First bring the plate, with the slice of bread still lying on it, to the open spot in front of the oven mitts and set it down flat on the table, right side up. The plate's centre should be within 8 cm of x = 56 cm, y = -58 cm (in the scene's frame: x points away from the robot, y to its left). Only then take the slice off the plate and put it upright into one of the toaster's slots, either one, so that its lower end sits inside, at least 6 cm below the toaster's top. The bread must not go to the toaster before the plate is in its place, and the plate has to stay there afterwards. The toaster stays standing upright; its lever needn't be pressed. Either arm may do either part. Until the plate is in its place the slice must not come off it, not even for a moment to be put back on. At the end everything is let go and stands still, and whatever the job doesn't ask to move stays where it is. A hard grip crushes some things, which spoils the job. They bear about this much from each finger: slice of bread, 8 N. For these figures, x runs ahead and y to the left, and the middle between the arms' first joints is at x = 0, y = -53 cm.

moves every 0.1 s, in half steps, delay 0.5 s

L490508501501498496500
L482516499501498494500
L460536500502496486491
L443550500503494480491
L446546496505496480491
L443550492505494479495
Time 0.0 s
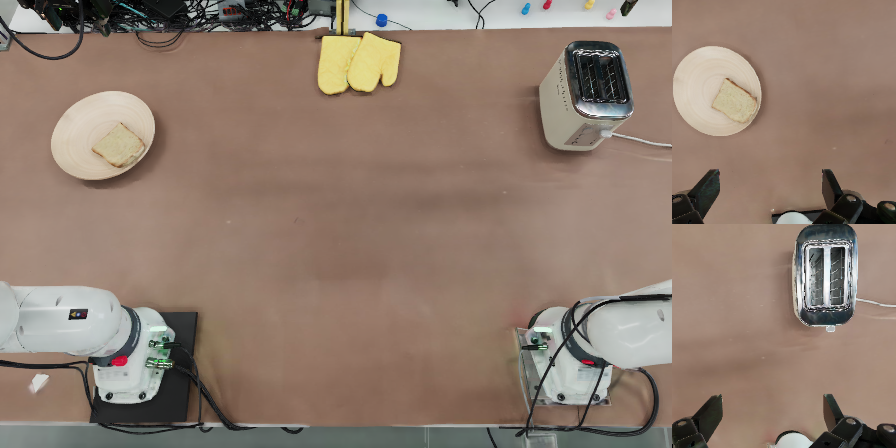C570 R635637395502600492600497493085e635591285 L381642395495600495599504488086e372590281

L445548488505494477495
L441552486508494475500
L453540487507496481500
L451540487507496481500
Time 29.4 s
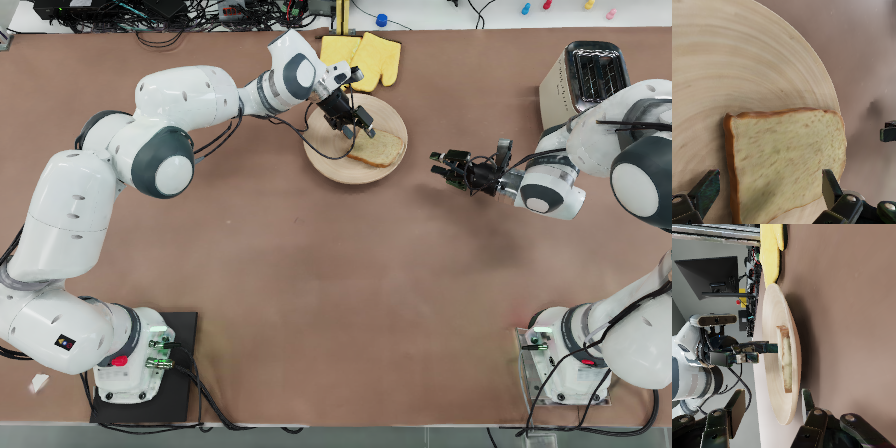C570 R558736379417529548525596486051e608604307 L516747404558575469565434462086e411650337

L486506500499502506500
L486506498499502506500
L486506498499502506500
L488506498497502506500
L488506498497502506500
L488506498497502506500
L486508496497502506500
L486508496497502506500
L488504496
L490502497
L490502499
L490502497
R497502504 L495502495
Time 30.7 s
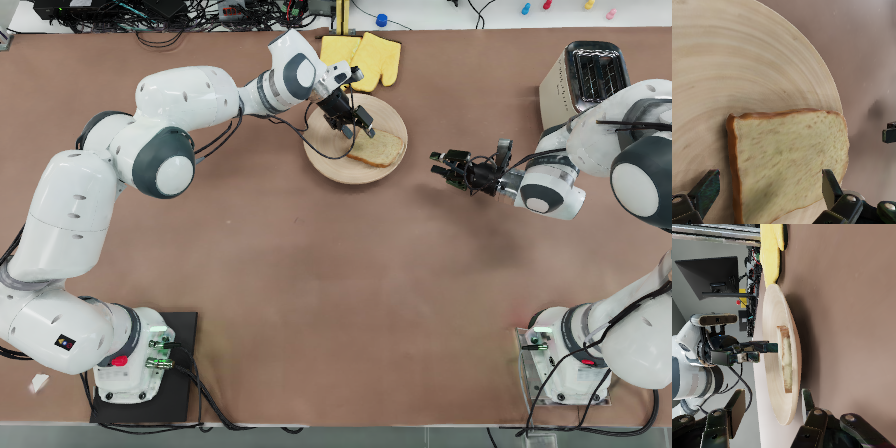C570 R558736379417529548525596486051e608604307 L516748405557576469565435462086e411650337

R493504505 L497502493497498504500
R482510514500498500500 L508502489
R473516520 L516502484
R466522525 L525500479
R462526527500496500500 L533500480
R462526525 L535500481
R464522525 L537500481
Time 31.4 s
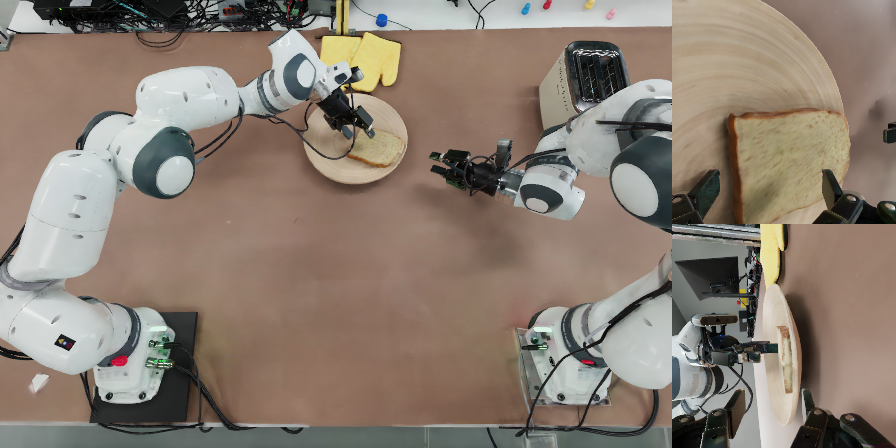C570 R557736380417529548525596486051e608605308 L516748404557576469566435462086e411650337

R466518523 L535500483
R469514520 L533502484
R474510514 L526502490
R478510513 L519502493
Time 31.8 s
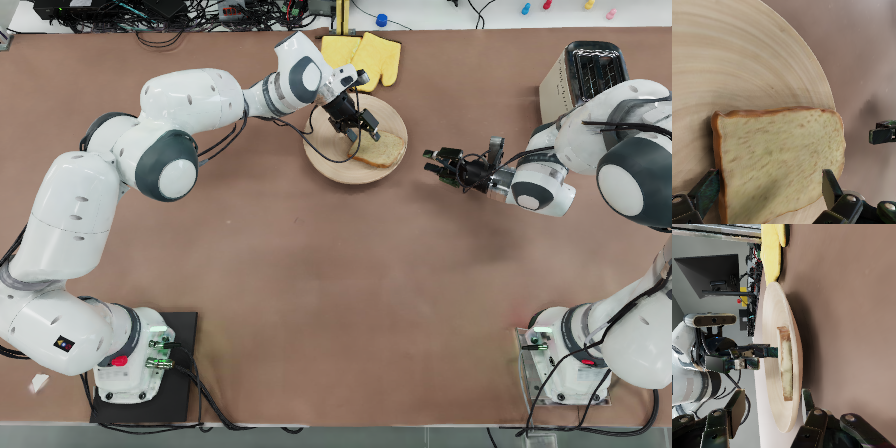C570 R553738383417528547525596487051e605607310 L521748401557576468566435463086e413650336

R480508511 L517502494
R482508510 L515502494
R482508510 L517502494
R483508508494500499500 L515502494
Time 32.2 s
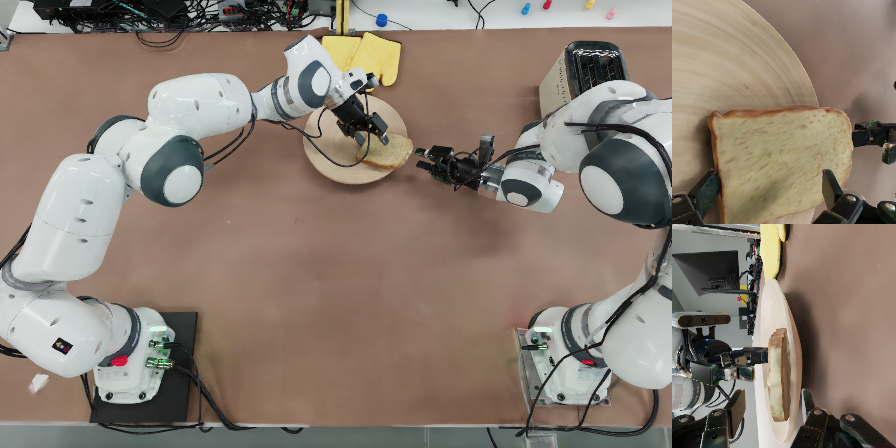C570 R549740385416528547525596488051e602610312 L526747398556576468566435463086e415651335

R483508508494500499500 L515502494
R487508506494500497500 L510504497
R489508505494500497500 L506504499
R492506503492500497500 L502504502
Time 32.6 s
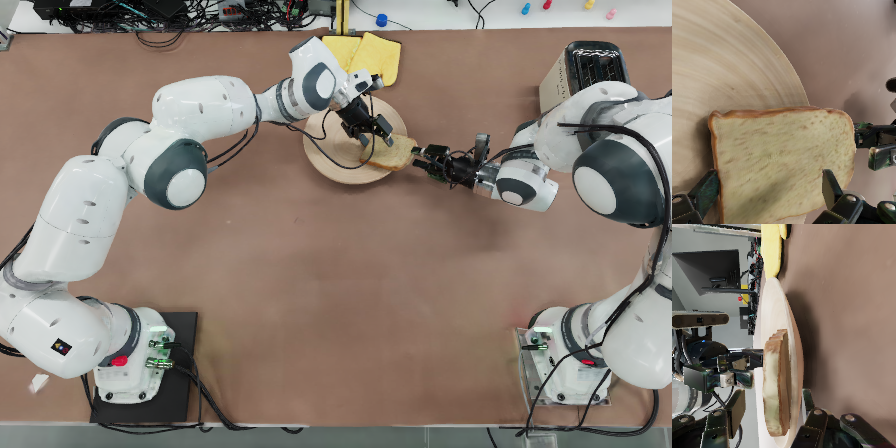C570 R547741387416527547525596489051e601611313 L528747397556576468566435463086e417652334

R493506503492500497500 L500504502
R494506501492500497500
R494504501492500499500
R494504501492500499500
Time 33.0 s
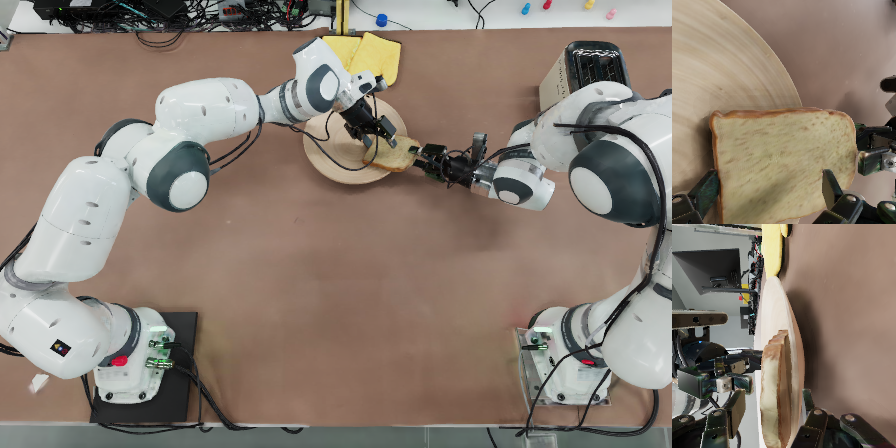C570 R545741387416527547525596489051e600612313 L530747396556576468566435463086e418652333

R494504501492500499500
R494504501494500497500
R494506501494500497500
R494504499
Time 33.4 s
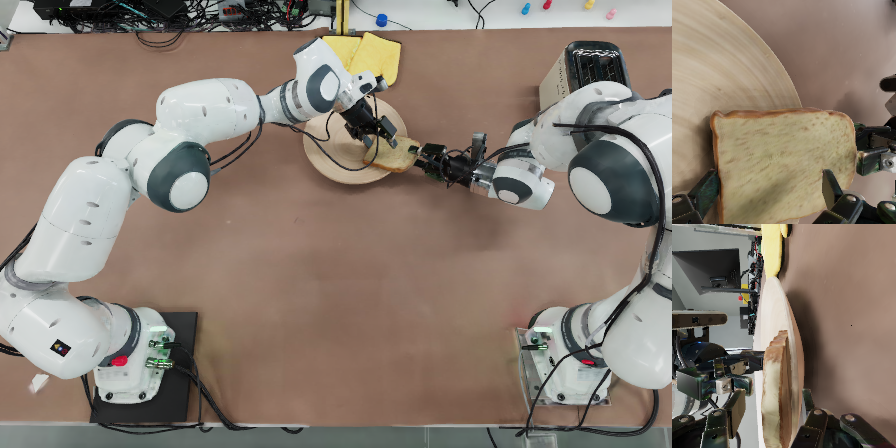C570 R545742388416527547525596489051e600612313 L531747396556576468566435463086e418653333

R494504499
R496504499
R496504501
R496504501
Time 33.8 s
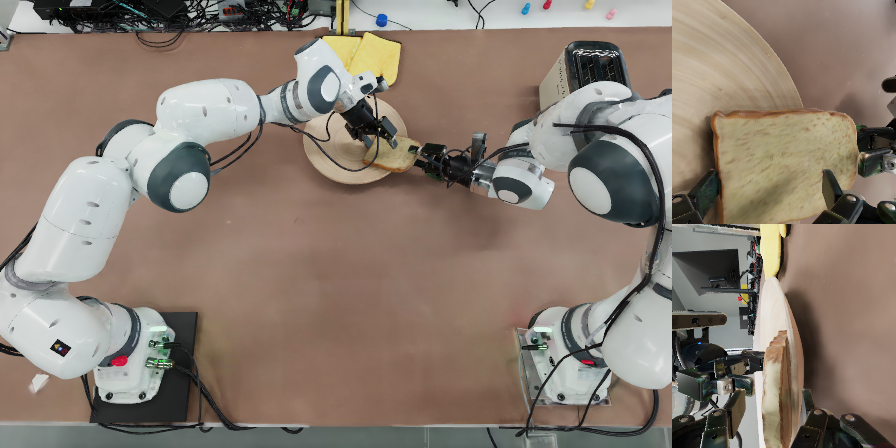C570 R545742388416527547525596489051e600612313 L531747396556577469567436463086e418653333

R496504501
R496504501
R496504499494500499469
R498502500496500499469
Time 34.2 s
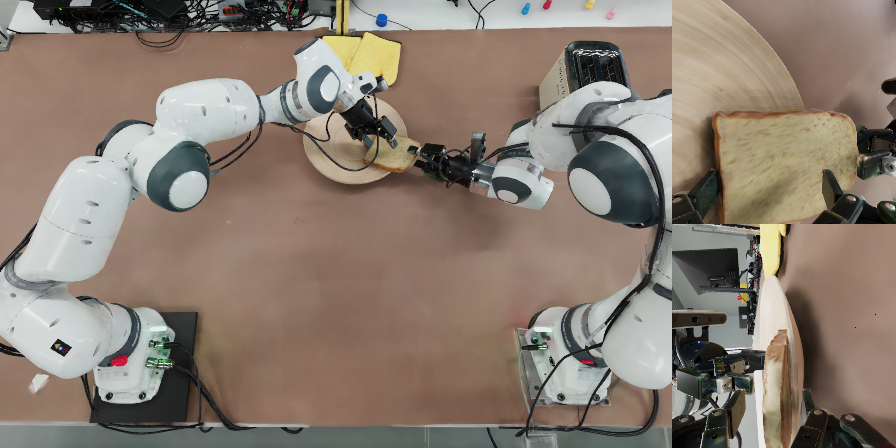C570 R545742388416527547525596489051e600612313 L531747396556577469567436463086e417653334

R500500500498500500470
R502500502498500500486
hold
hold
hold
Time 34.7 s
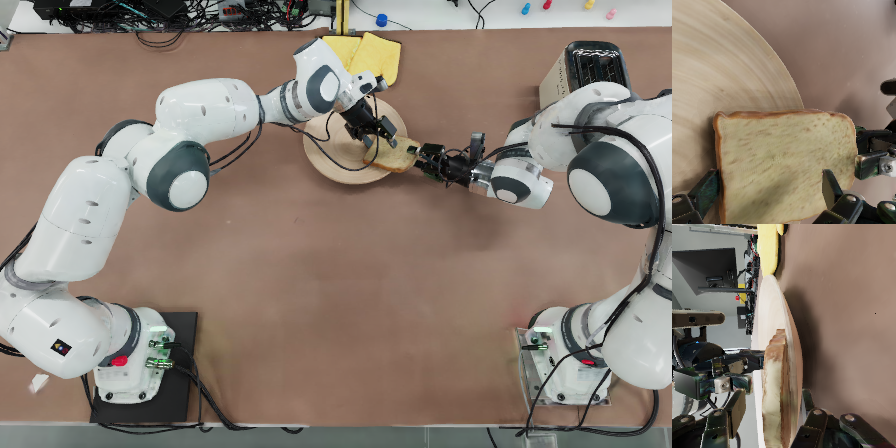C570 R544742388416528546525596487034e599612313 L531747396556576469567436463086e417653334

hold
hold
hold
hold
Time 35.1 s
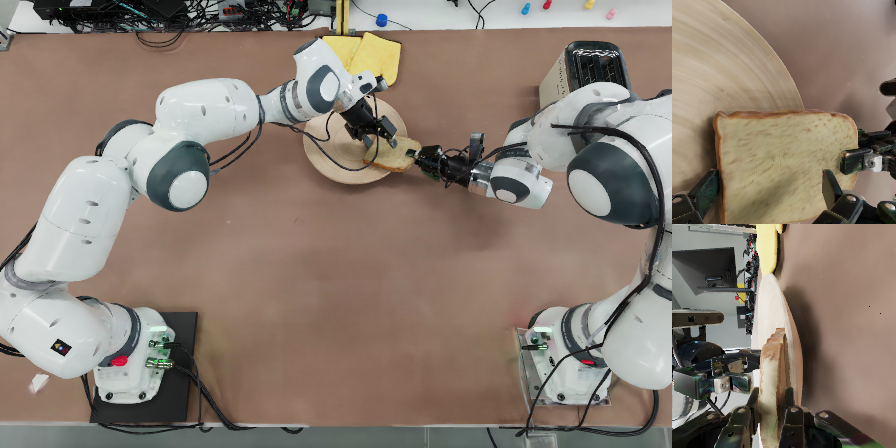C570 R544742388416528546525596487020e599612313 L531747396556577469567436463086e417653334

hold
hold
hold
hold
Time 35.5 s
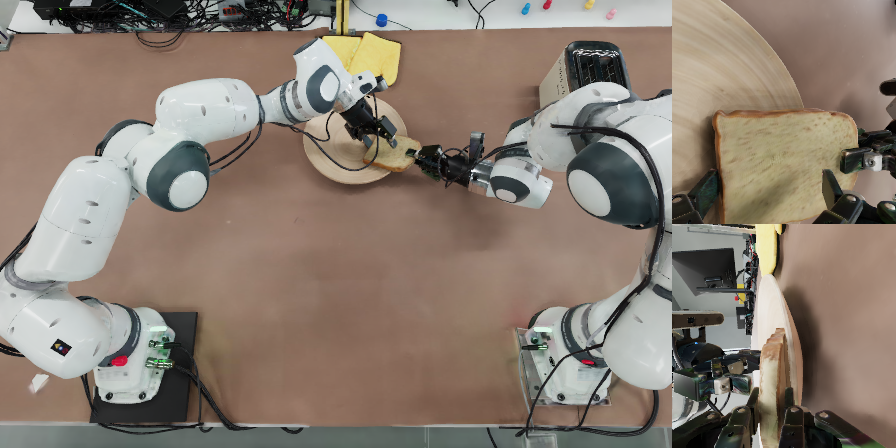C570 R544742388416528546525596486020e599612313 L531747396556577469567436463086e417653334

L483488508
L467474516
R500498498 L447454521
R500494498 L428436522
R500490498 L417428516
R500480498 L412422506
R501470496 L411422497
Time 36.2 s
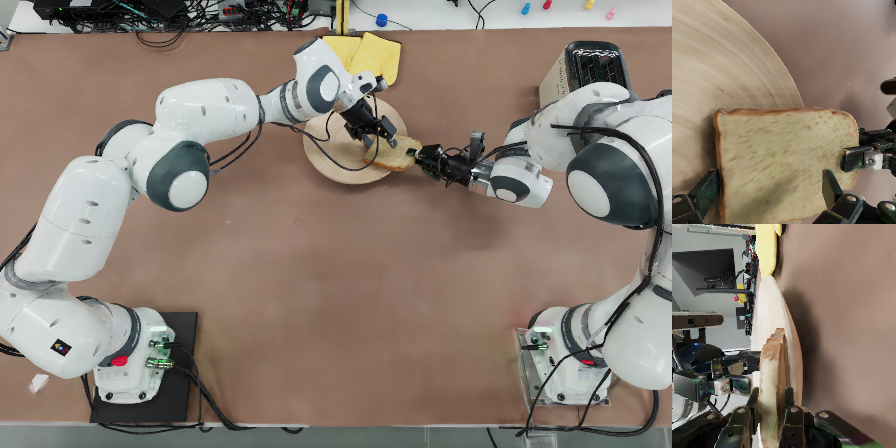C570 R544742388416529547525596486020e599612313 L530747397556576469567436463086e416652334

R501460496 L415422490
R503436492499498494500 L405412488
R506414489497496490500 L395402489
R510392483496494485500 L400410490
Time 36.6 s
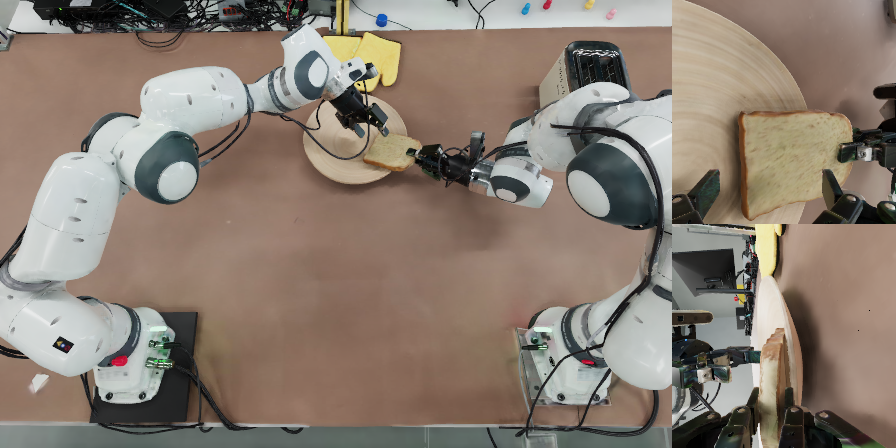C570 R544742388416529547525596486020e599612312 L522739403557576469567435463086e412646335

R513376480496494485500 L411420487
R514392476497494490500 L440450481
R514416472499496494500 L467474477
R513444467 L485492478
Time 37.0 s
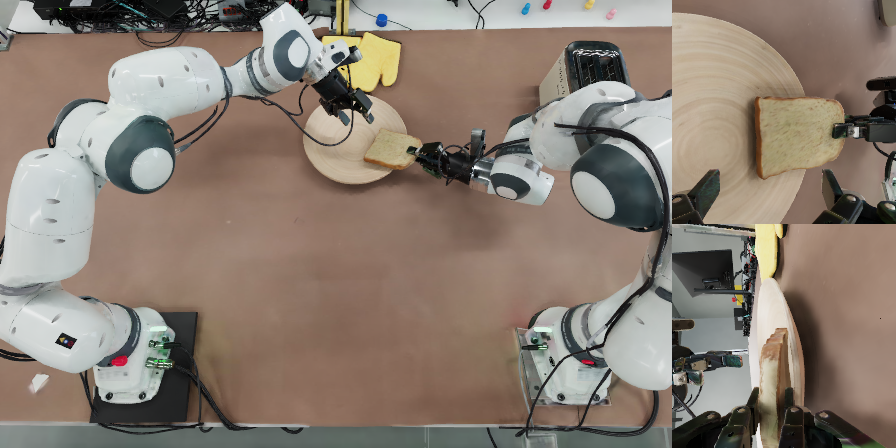C570 R545740389417532546529595485020e602608309 L511727405556577469567436463086e405636334

R513468467500496498500 L493498479
R508480471 L494496485
R506484475 L493494489
R503484476 L493492489
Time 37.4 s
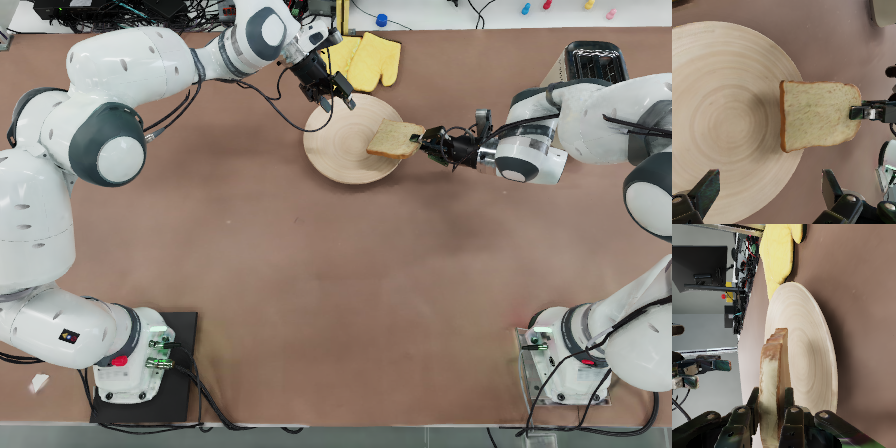C570 R545725390419540544537592484020e609600301 L500717406555578469568437462086e400628332

R505482477 L493492491
R505482477 L493492491
R505482480 L493492491
R504484484 L493492491
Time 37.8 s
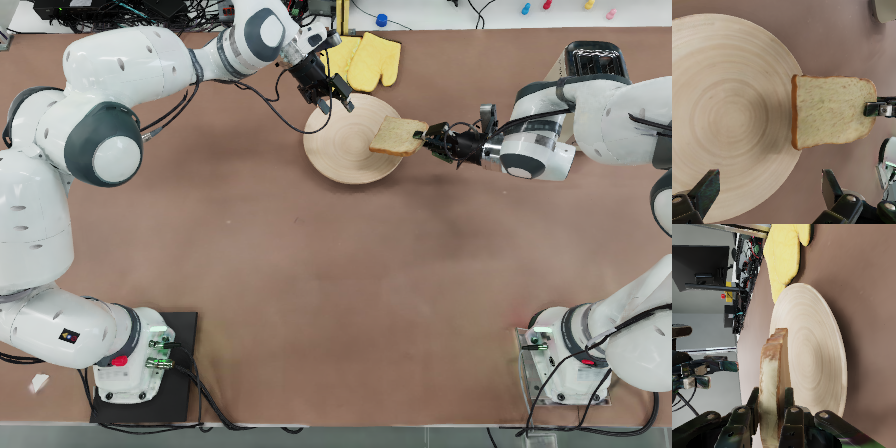C570 R546723389420541544538591484020e613598298 L500718405555578468568437462086e399627332

R504484484 L493492491
R504486486 L493490491
R504486486 L493492493
R504486486 L494494497
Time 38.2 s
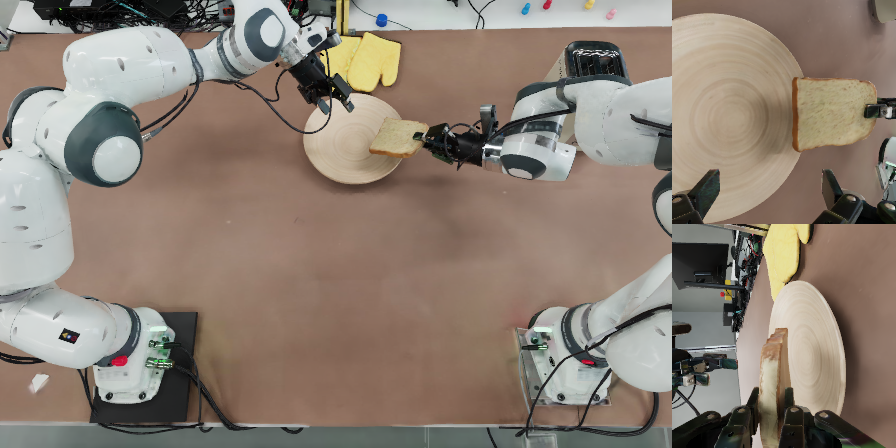C570 R546723388420541543538591484020e613598297 L500718405555578468568437462086e399627331

R504486486 L496496499
R504486486
R504486488
R503488490
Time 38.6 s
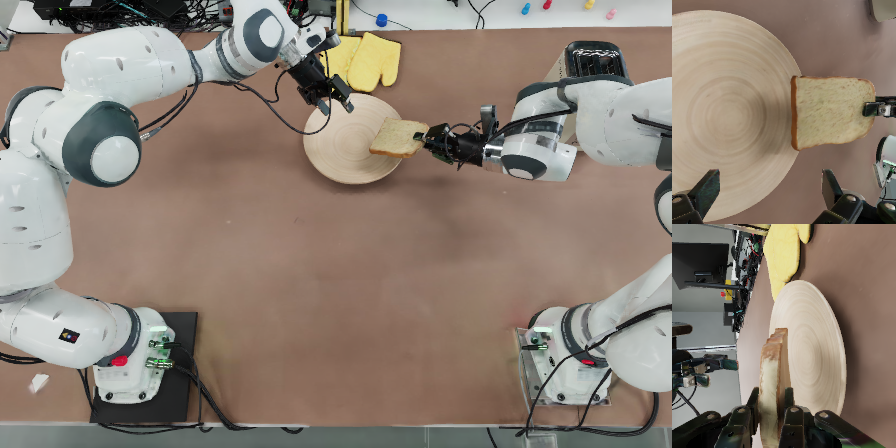C570 R546723388420541543538591484020e613598297 L500718404555577468567436463086e399626331

R503492494
hold
hold
R500504502
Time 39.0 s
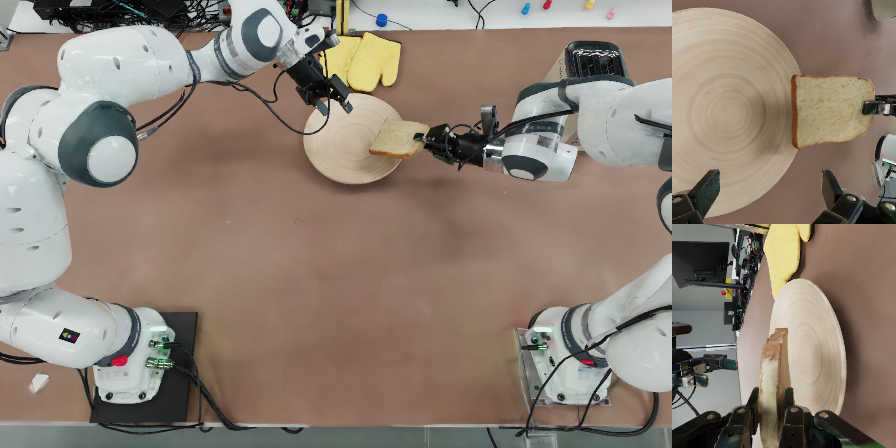C570 R547722387419541542538591484020e614597296 L499717403555577468567436463086e398625331

R499504504
R499504504
R499504504
R499504504
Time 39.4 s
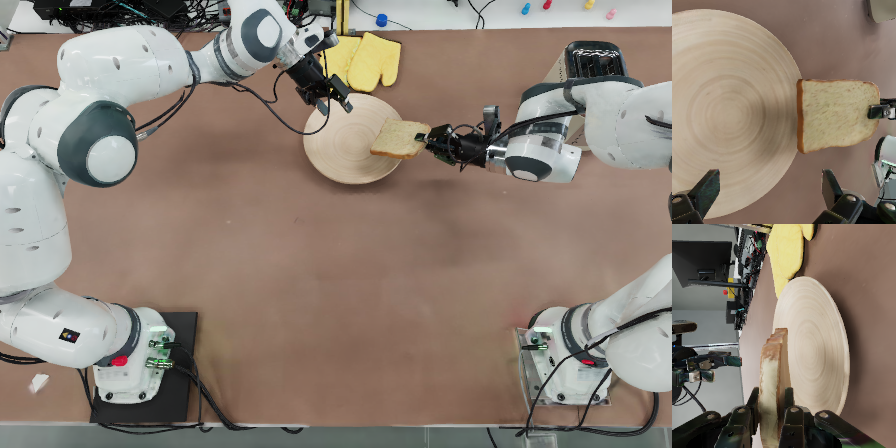C570 R547721386419540542537591484020e616596295 L499717403556576468567435463086e398625331

R507500507499498496500
R517494510499498494500
R537480521497498490500
R554464530496498487500
R569450540494498483500
R574440545495498481500
R572440545496498483500
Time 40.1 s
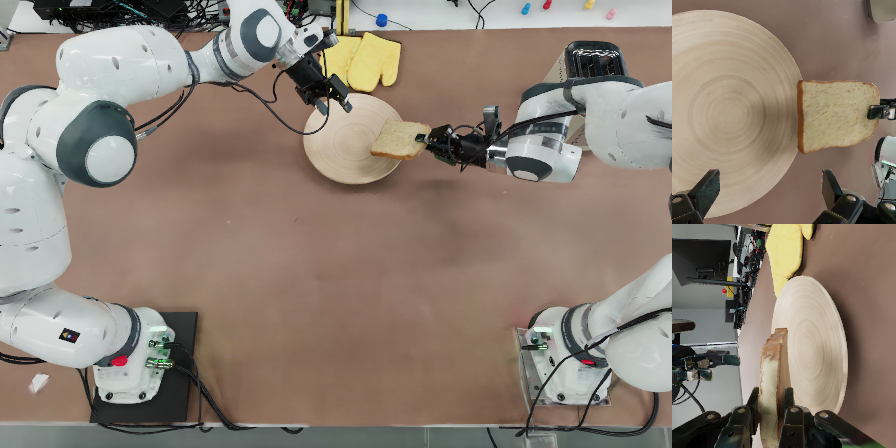C570 R548721385419542541539591485020e617596295 L499717403556576468567436463086e398624330

R571442542496498483500
R571446540497498481500
R573450541495496481500
R548462533496498487500
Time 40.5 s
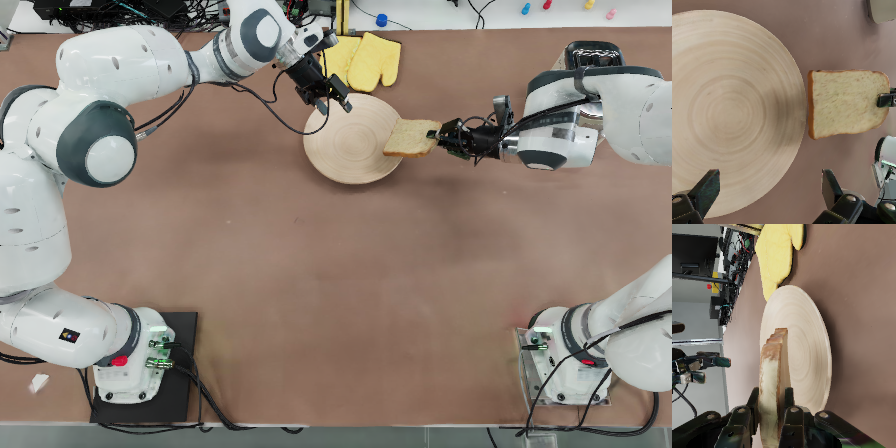C570 R558718389423551537549586483020e622594292 L499717403556576468567436463086e398624330

R550460533496498487500
R556462532494498485500
R565456538495498481500
R548462533496500487500
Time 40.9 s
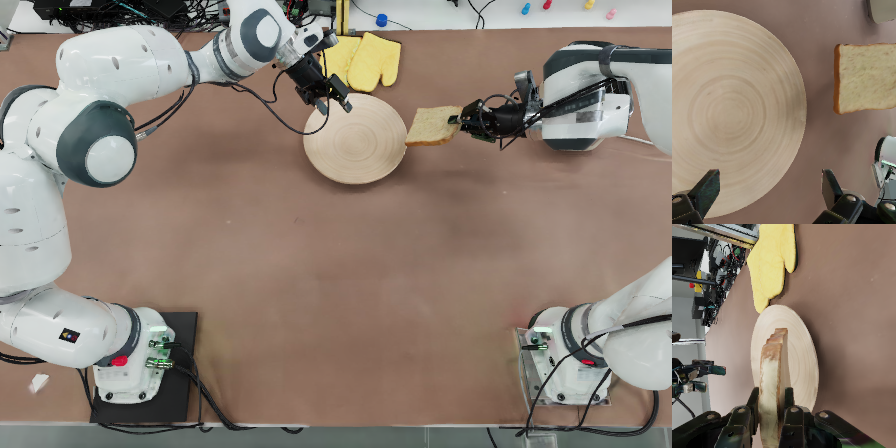C570 R568711393427559534557580483020e629592287 L499717403556576468567436463086e398624330

R550460533496498487500
R554460532494496485500
R564456535492496483500
R544462529493496489500
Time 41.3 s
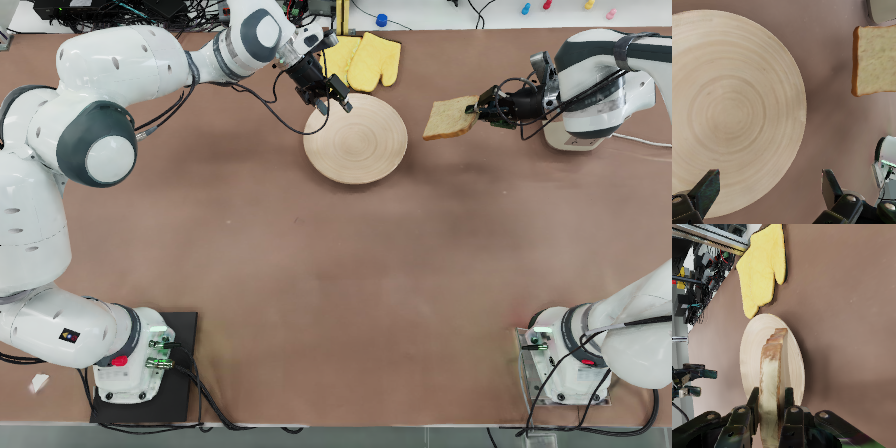C570 R579705397433568530566573482020e634591284 L499717403556576468567436463086e398624330

R548462529493496489500
R555464528492494487500
R566462532490494482500
R547468527492496489500
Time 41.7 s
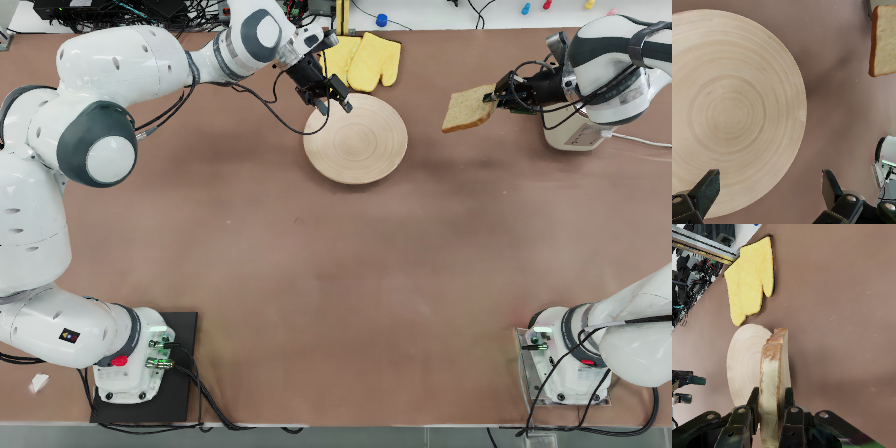C570 R589699401440575528573566482020e637591282 L499717403556577468567436463086e398624330

R550470529492496487500
R556474530490494484500
R570474534487492480500
R552482532488494484500
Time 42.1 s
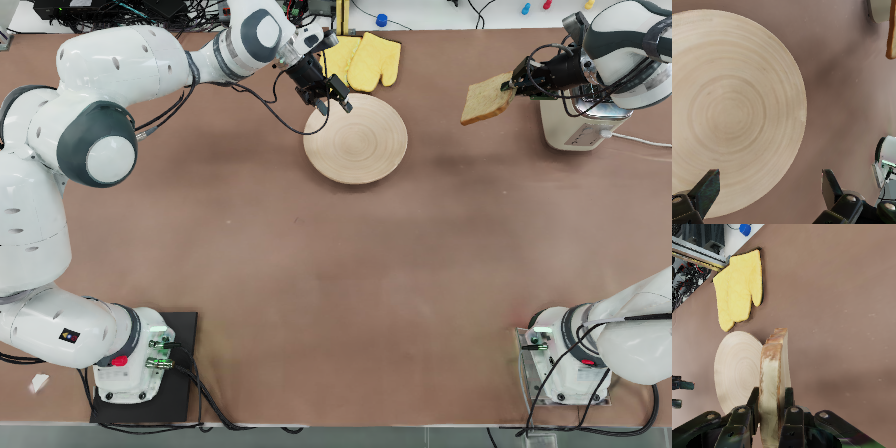C570 R597695404445579526578560483020e638591281 L499717403556577468567436463086e398624330

R557490538488496482500
R563498543487494478500
R574500547486494474500
R557502542487496480500
